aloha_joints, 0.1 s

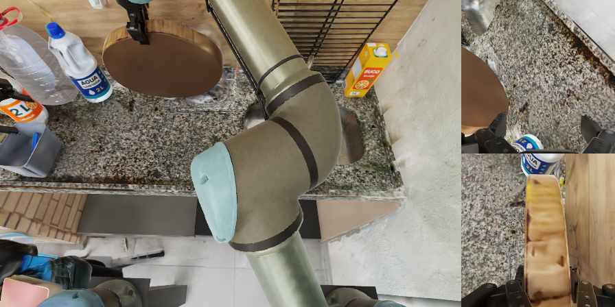R joints 121 -39 22 -88 -92 121, 679 252 315, 24 10 -96, 97 1 24, 51. L joints 118 -96 113 -120 -123 -24, 425 515 272, 39 -40 -83, -63 54 -56, 87. Camera 87 -6 745, 46 2 -89, 3 -100 -1
[2.054, -1.667, 1.974, -2.086, -2.149, -0.414, 0.99, 2.112, -0.683, 0.392, -1.541, -1.610, 2.106, 0.58]

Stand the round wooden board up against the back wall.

[2.054, -1.667, 1.974, -2.086, -2.149, -0.414, 1.00, 2.113, -0.681, 0.383, -1.541, -1.622, 2.107, 0.12]
